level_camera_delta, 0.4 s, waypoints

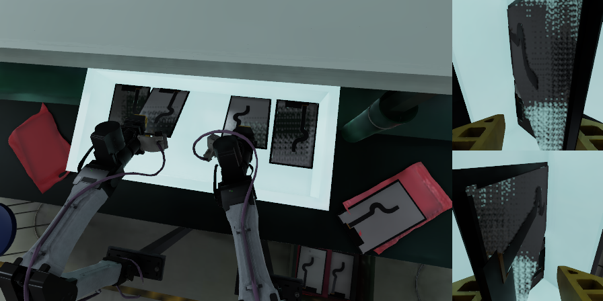R -28 715 133, 12 71 70, 10 -71 70, 40. L -342 714 176, 10 71 70, -10 70 -70, 41. Camera 840, -11 99 13, 99 12 0

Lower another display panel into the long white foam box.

R499563475479502504517 L497560476479501503516
